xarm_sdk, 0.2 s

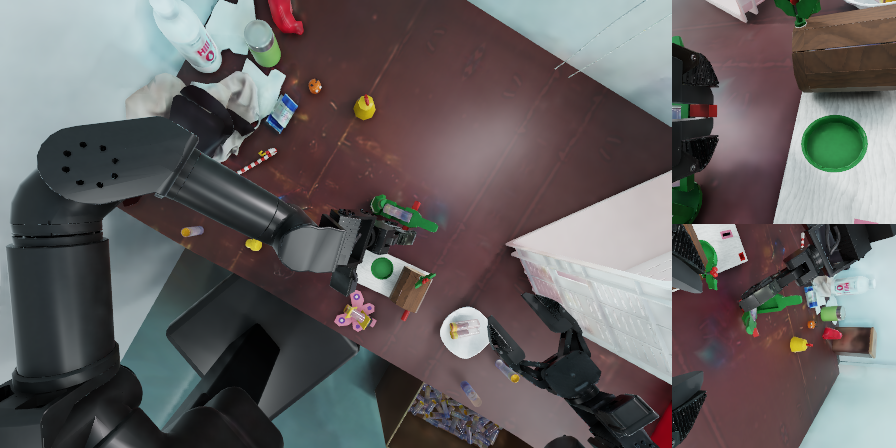R 542 -131 217, 7 87 -48, 100 -8 0, 69. L 493 79 70, 48 -42 -77, -34 72 -60, 12. Camera 406 224 778, -4 -4 -100, 77 -63 0
right.set_servo_cartesian([542.0, -131.4, 216.9, -179.6, -61.3, 85.3])
right.set_gripper_position(713)
left.set_servo_cartesian([493.2, 78.5, 70.0, -142.1, 11.7, -145.5])
left.set_gripper_position(126)

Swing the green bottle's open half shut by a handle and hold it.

right.set_servo_cartesian([541.9, -131.3, 217.0, -179.7, -61.2, 85.4])
right.set_gripper_position(710)
left.set_servo_cartesian([481.3, 98.2, 76.0, -128.2, 8.7, -143.0])
left.set_gripper_position(3)
